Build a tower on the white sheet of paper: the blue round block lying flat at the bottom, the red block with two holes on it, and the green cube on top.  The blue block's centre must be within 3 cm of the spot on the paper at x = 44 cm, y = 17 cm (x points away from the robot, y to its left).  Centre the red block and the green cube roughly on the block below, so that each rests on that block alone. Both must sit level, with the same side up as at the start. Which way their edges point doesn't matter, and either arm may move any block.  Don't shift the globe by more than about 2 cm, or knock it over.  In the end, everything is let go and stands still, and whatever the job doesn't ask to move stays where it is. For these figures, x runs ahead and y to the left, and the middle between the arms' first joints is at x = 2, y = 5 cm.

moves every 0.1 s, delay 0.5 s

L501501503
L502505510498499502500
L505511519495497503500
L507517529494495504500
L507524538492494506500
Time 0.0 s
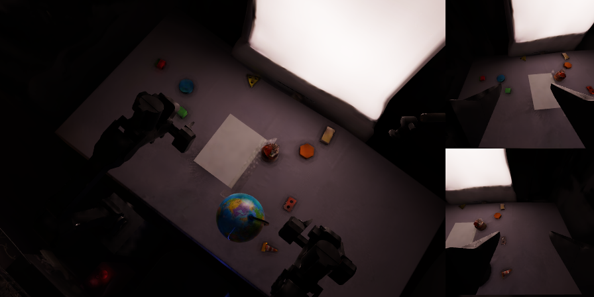C573 R568753272550564559577498437086 L473755351549565558575502434086

L506531545491494507500
L505538549489493507500
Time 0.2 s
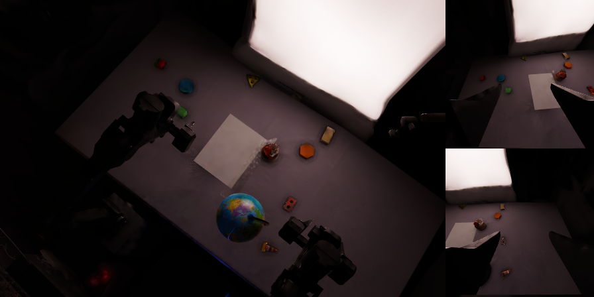C573 R568753272550564559577498437086 L473755352548566557575503434086

L502546550488493507500
L498551550488493506500
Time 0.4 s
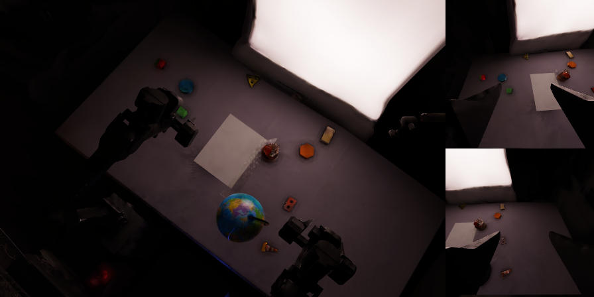C573 R568753272550564559577498437086 L474758356545569556576503435086

L494555548488492506500
L491558545488492506500
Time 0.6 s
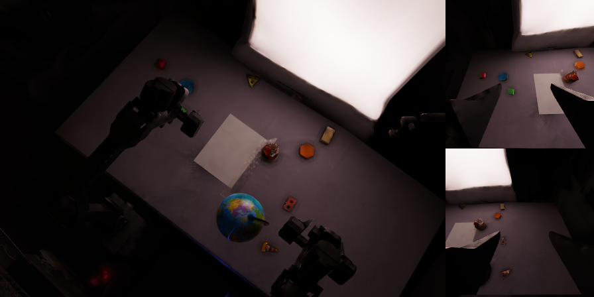C573 R568753272550564559577498437086 L476763364540574554579502439086

L488558539489493505500
L487553531491494504500
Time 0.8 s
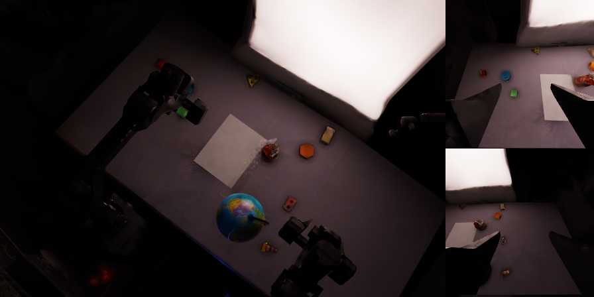C573 R568753272550564559577498437086 L476772374533580549582502443086

L487546524492495503500
L491534517494496502500
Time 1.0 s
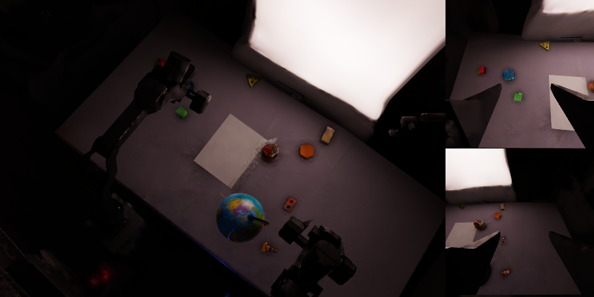C573 R568753272550564559577498437086 L476782384527586544585501447086

L495520510496498501500
L498508504
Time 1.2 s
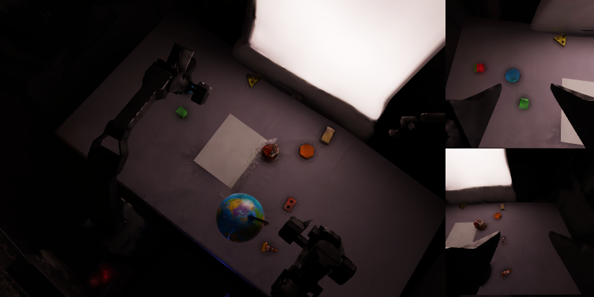C573 R568753272550564559577498437086 L474794392521590538587500451086

hold
hold
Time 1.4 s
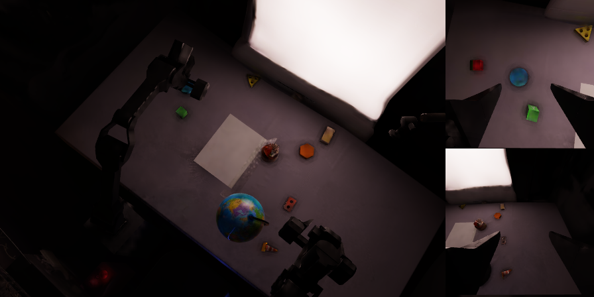C573 R568753272550564559577498437086 L470805398516593533589500455086

hold
hold
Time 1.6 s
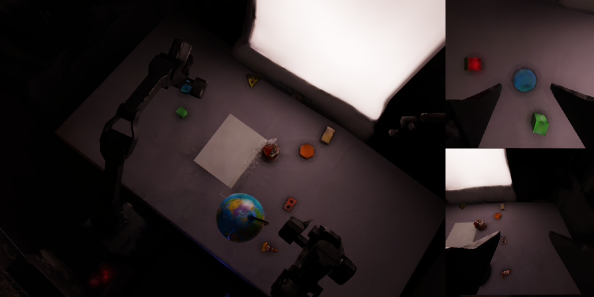C573 R568753272550564559577498437086 L469811401514595529590500457086

L501502500501500500492
L501505501501500500492
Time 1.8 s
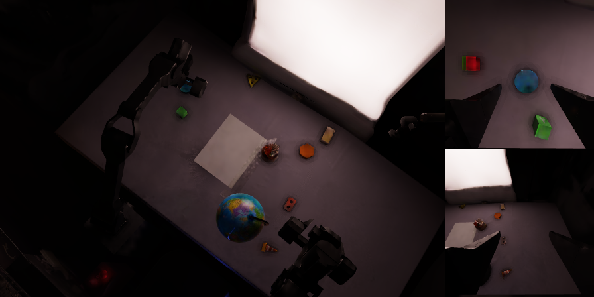C573 R568753272550564559577498437086 L468813401514595528591499458086

L501508501
L501507501
L501507500
L500506500
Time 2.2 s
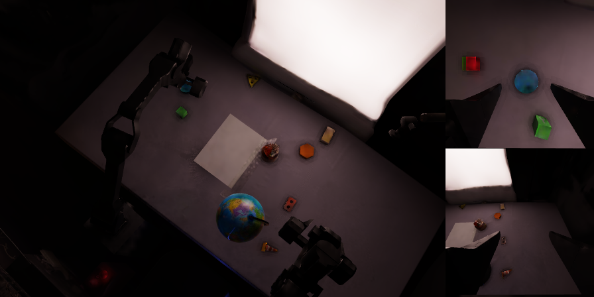C573 R568753272550564559577498437086 L469813401514595528591499458083

L500505500
L500505500
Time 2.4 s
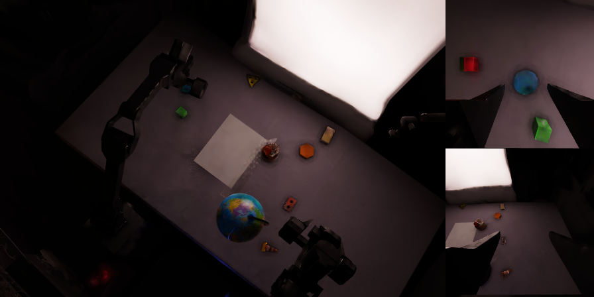C573 R568753272550564559577498437086 L469814401514595529591499457077

L501505500
L501505500
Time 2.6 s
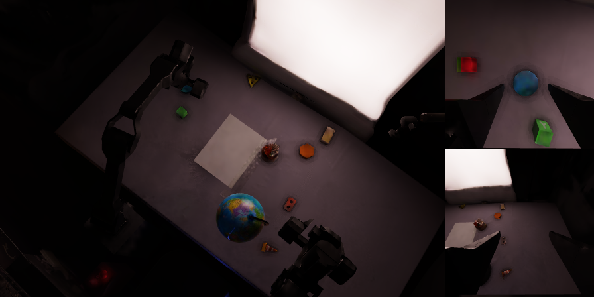C573 R568753272550564559577498437086 L469815402514595529590499457077

L501506500
L501505501
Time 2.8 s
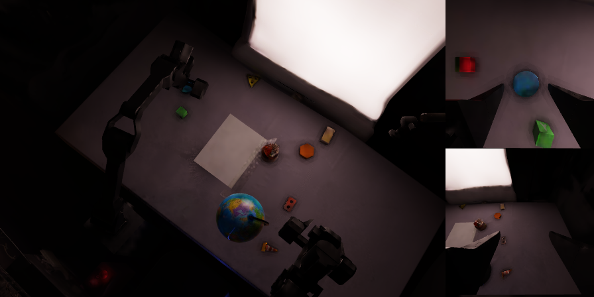C573 R568753272550564559577498437086 L469816402514595529590499457077

L500505501
L500504500
